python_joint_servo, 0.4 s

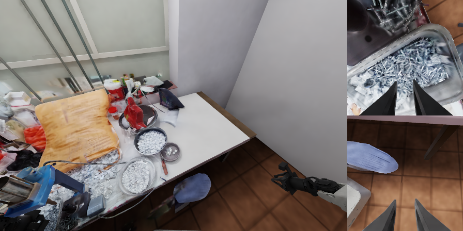R joints 13 -92 38 98 -67 -5 12, 400 -533 110, 47 27 -84, 50 -86 1, 30. L joints -39 38 39 -84 -47 -36 70, 179 733 55, 5 -3 -100, -100 4 -5, 25. Torso joints -304. Base. Camera 159 58 833, 74 2 -67, 2 -100 -1
right.servo_j([0.221, -1.606, 0.662, 1.715, -1.163, -0.087, 0.206])
right.gripper.move(0.030)
left.servo_j([-0.680, 0.662, 0.679, -1.465, -0.818, -0.637, 1.216])
left.gripper.move(0.025)
torso.move(-0.304)
base.move(0.000, 0.000, 0.000)

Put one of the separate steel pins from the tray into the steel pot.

left.servo_j([-0.670, 0.667, 0.652, -1.452, -0.852, -0.629, 1.203])
left.gripper.move(0.019)
